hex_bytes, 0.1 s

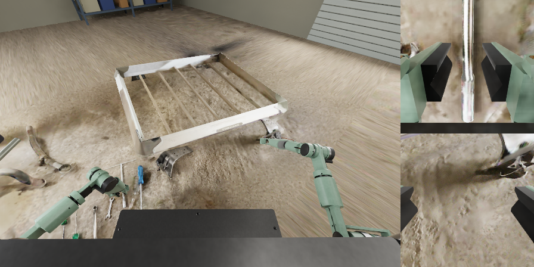R 419 744 621, -2 69 72, 100 5 -1, 75. L -439 923 369, -6 99 15, 93 0 37, 27. Base. Camera 957, 1 74 67, 100 -1 0

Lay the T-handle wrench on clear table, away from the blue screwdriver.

8008008008008008000007F67F6846800800800A6B800800800
